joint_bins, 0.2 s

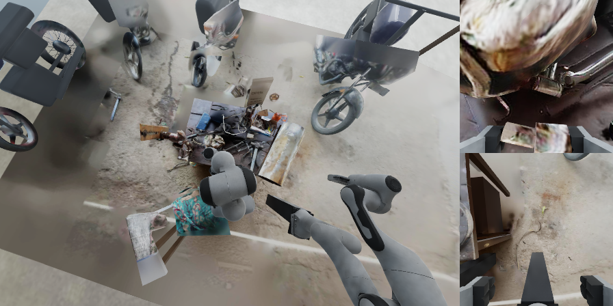R joints -1 -38 0 -159 0 120 44, 326 -303 303, -2 0 -100, 0 -100 0, 78. L joints 24 11 6 -158 -51 172 116, 294 531 67, 13 -2 -99, 17 -98 5, 52. Camera 165 371 1144, 16 5 -99, 29 -96 0

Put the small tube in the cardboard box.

128 128 128 128 128 128 128 255 111 118 136 119 151 126 87 150
